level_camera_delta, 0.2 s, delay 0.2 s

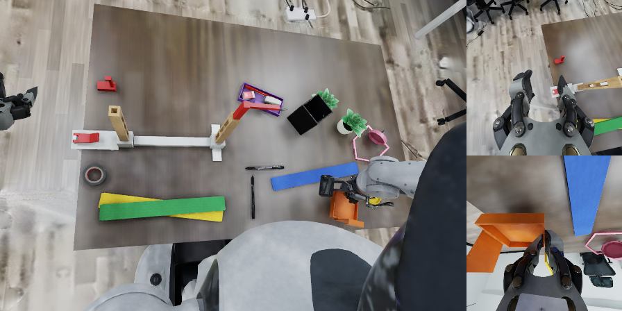R 631 817 111, 26 97 -5, 21 0 98, 3. L -300 605 275, 10 56 82, 99 0 -12, 47. Camera 875, 25 94 25, 97 -26 0

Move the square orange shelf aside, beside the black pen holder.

R494500510500484501497 L500500500500500500501
